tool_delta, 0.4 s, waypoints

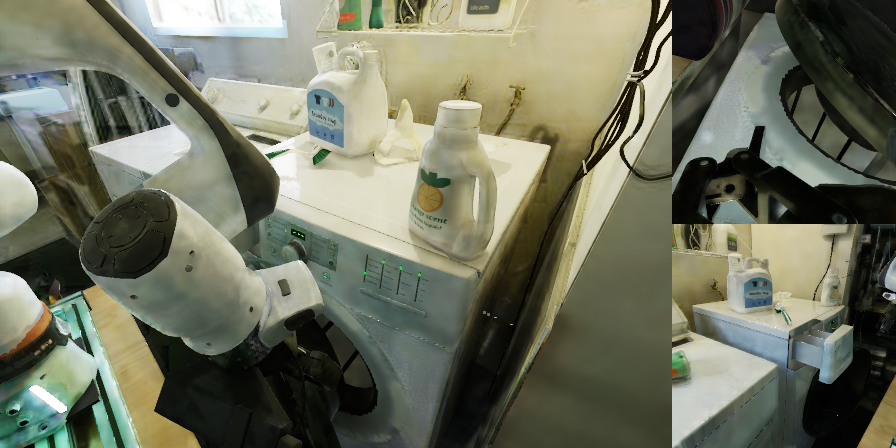R -67 442 272, 22 94 26, -90 10 42, 88. Camera 352, -2 56 83, 100 3 0

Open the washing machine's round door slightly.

done
